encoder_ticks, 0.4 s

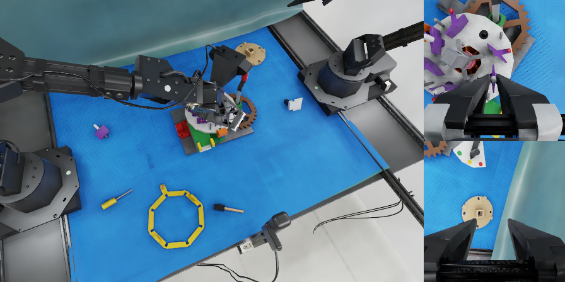R joints -34 -47 36 -1 63 -59, 137 -271 298, 34 48 -81, 81 29 51, 39. L joints -10 17 7 27 46 -58, -19 -29 133, 27 -42 -87, -84 -54 0, 7. Camera -331 135 646, 42 -20 -89, -39 -92 2
1660,1513,2461,2041,2762,1377,39,1931,2241,2125,2356,2576,1386,7

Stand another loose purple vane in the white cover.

1660,1513,2460,2041,2762,1377,40,1931,2225,2126,2350,2590,1395,0
